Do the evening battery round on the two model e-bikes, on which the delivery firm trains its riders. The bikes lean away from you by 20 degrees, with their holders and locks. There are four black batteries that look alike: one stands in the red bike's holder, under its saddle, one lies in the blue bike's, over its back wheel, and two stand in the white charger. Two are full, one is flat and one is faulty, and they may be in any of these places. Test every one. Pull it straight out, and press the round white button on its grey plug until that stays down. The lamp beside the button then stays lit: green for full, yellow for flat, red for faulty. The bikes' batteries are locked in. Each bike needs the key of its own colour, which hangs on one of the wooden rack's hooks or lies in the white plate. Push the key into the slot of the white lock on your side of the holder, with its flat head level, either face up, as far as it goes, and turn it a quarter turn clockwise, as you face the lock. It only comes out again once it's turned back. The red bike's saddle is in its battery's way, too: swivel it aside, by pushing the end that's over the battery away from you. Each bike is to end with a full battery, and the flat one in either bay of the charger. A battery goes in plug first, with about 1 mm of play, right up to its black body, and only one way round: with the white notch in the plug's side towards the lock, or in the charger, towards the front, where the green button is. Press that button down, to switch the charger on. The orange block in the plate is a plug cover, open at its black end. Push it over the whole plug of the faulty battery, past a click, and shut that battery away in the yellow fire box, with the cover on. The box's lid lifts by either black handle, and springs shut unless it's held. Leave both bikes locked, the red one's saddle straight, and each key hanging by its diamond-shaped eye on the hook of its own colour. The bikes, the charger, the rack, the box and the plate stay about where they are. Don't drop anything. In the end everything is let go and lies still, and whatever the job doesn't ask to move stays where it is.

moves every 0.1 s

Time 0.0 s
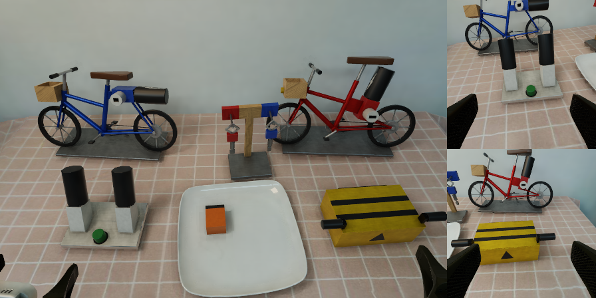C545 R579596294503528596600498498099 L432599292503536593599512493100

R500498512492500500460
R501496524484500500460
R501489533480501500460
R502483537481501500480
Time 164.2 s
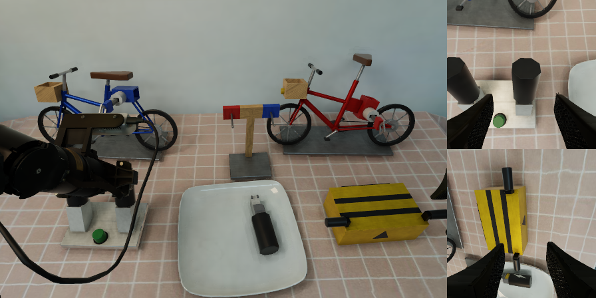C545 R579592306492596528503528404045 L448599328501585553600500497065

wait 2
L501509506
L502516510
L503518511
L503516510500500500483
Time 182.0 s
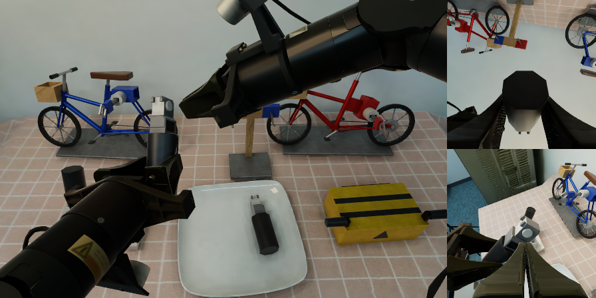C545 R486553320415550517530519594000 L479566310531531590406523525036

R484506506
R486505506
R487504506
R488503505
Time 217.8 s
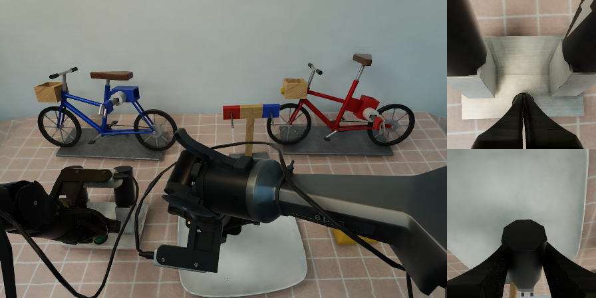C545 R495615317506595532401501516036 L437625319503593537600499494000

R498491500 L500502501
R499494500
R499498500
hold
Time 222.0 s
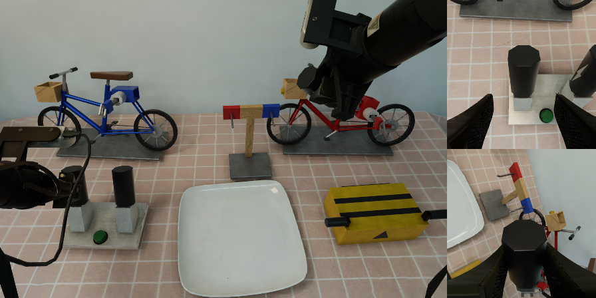C545 R535563346476579556529451582036 L425603326502585553600500496065

R504490510503507508490
R503490509503506506490
R501492507503504505490
R499492506503502504490
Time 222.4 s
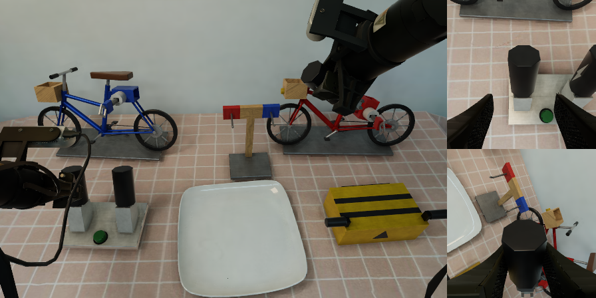C545 R537562347475578557535452580036 L425603326502585553600500496065

R499493505503501503490
R498494505503501503490
R498494505503501502490
R498494505503501502490
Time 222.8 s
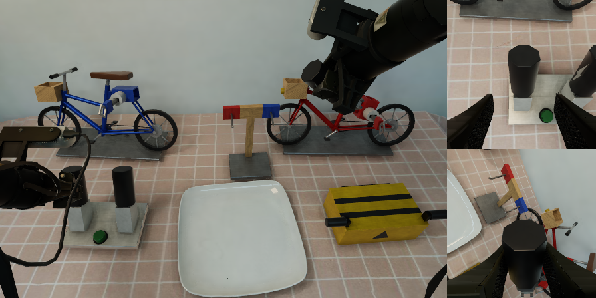C545 R537562347475578558536452580036 L425603326502585553600500496065

R499495504503501502490
R499496503
R500498501
hold
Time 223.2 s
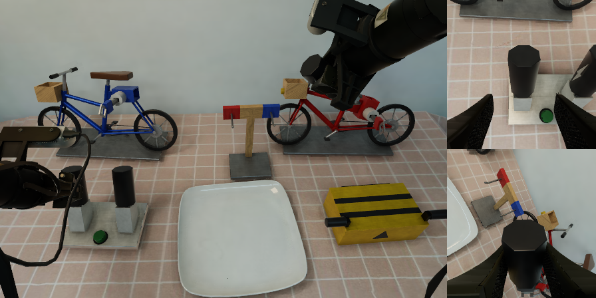C545 R536560348474576560537450579036 L425603326502585553600500496065

hold
R508498506499506505490
R515495513499512510490
R521493518499517514490
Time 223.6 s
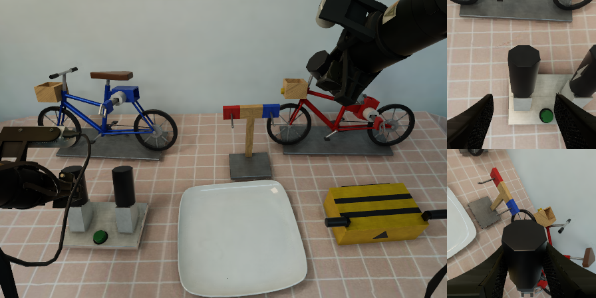C545 R540559350474574562546453575036 L425603326502585553600500496065

R522493521499519515490
R522495524499519516490
R522498525498518516490
R524502526498518516490
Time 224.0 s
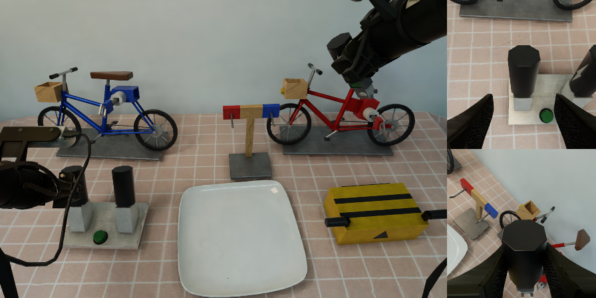C545 R548557357476570567569464563036 L425603326502585553600500496065

R525503527498518516490
R526505528498519516490
R527506529499519516490
R529507529499519516490
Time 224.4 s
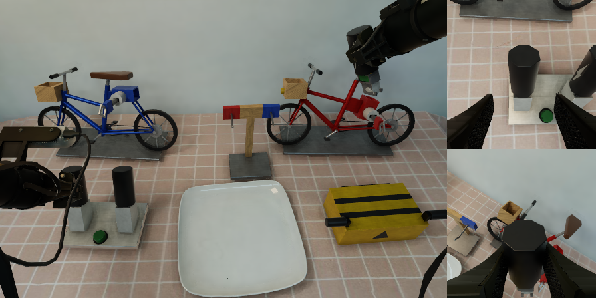C545 R557558366479567571586478546036 L425603326502585553600500496065

R530508529499518516490
R532510528499518516490
R533512528499518516490
R522509520499512511490
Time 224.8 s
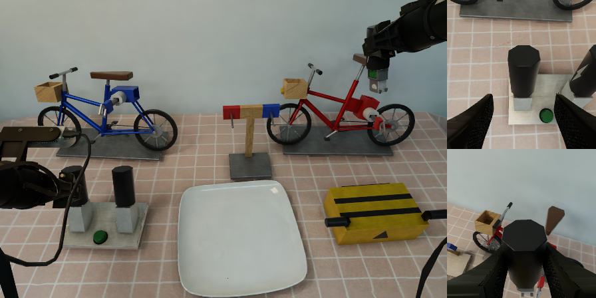C545 R567560373483565574595492529036 L425603326502585553600500496065

R523510519499512511490
R526510521499513512490
R522509517500511509490
R526511518500512510490
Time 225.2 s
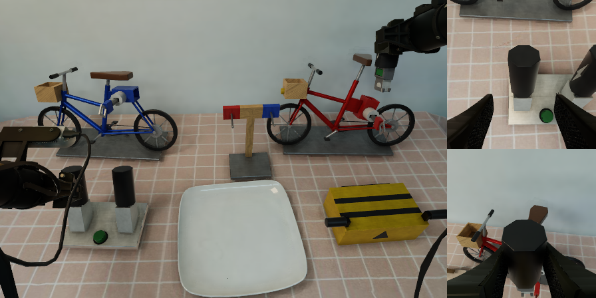C545 R576564379487564576599505513036 L425603326502585553600500496065

R529513518500513511490
R524512516500511510490
R527514517500512510490
R530514518500513511490
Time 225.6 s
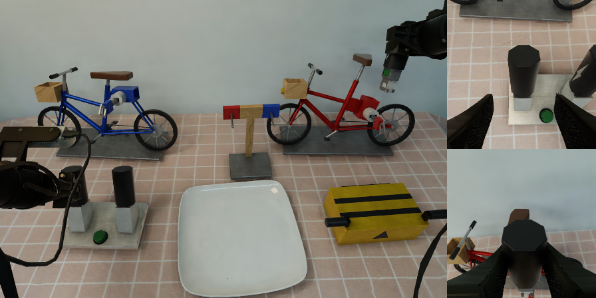C545 R585567384491562578599516499036 L425603326502585553600500496065

R526512516500511510490
R520515521500509508490
R512517524500506505490
R507516523500504504490
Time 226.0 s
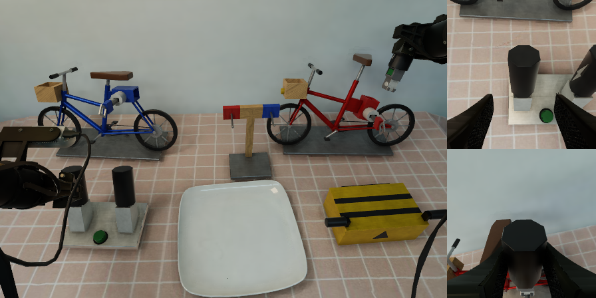C545 R591572390494562579596525488036 L425603326502585553600500496065

R504516520
R502514517
R500512515
R499511513
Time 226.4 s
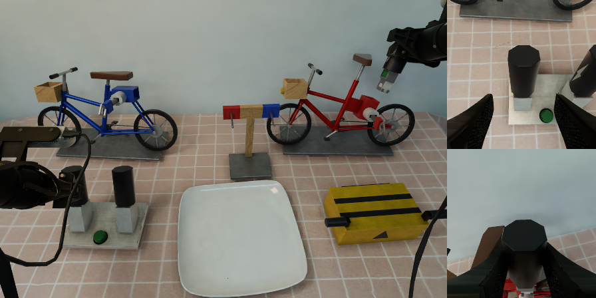C545 R593576395494562578595527486036 L425603326502585553600500496065

R498508510
R497508508
R496508507
R495508507
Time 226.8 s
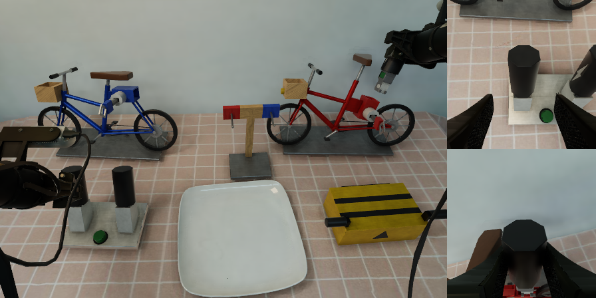C545 R593578397494562579595527486036 L425603326502585553600500496065

R495509508
R495508507
R496506505
R496504504
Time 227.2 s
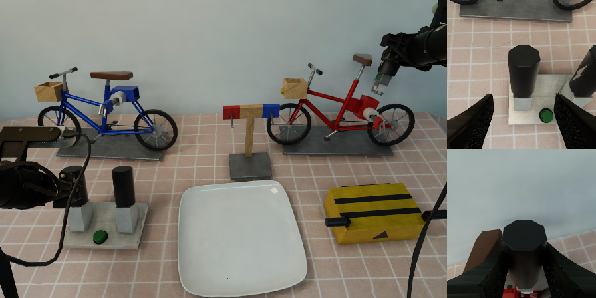C545 R593580398494562578595527486036 L425603326502585553600500496065

R496503503
R496502502
R496502502
R496503502
R497502502
R498502501
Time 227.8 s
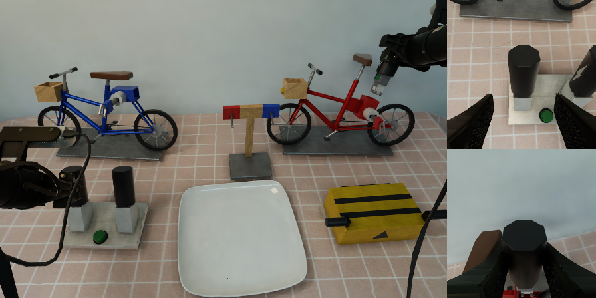C545 R592581399494562578595527486036 L425603326502585553600500496065

hold
hold
hold
hold
